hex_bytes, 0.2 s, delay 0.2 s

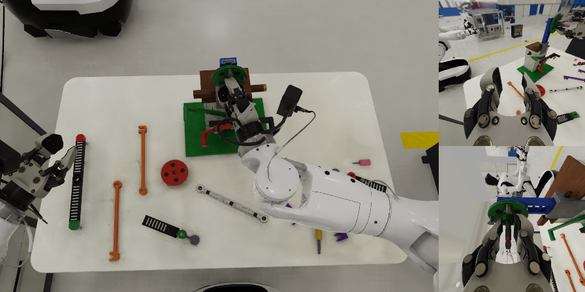R 22 588 394, -33 -1 94, -1 100 1, 21. L -319 616 265, 54 3 84, 84 0 -55, 41. Camera 897, 0 92 39, 100 0 0

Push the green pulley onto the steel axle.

8187FF84B800800800FFF800800800800800800AFB
